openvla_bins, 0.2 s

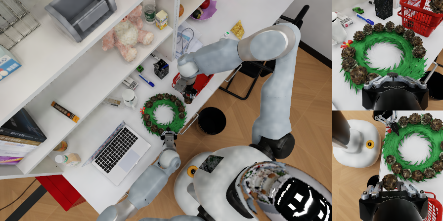R 124 -62 1116, 10 44 89, -82 -47 33, 36. L 13 101 1205, -2 -45 89, 100 -3 1, 0. Camera 1227, 0 -27 -96

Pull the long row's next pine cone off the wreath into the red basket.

144 89 140 120 140 134 45 128 128 128 128 128 128 0
